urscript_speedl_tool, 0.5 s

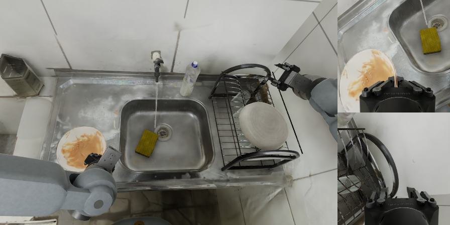R 484 591 526, -2 60 80, 34 -75 57, 44. L -146 756 207, -13 86 50, 85 36 -38, 7. Camera 864, 11 88 47, 99 -12 0

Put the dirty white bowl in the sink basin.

speedl(in_tool([0.000, 0.000, 0.000, 0.00, 0.00, 0.00]), a=5) # right
rq_move(146) # right
speedl(in_tool([0.055, 0.061, -0.003, -0.13, 0.11, 0.29]), a=5) # left
rq_move(255) # left
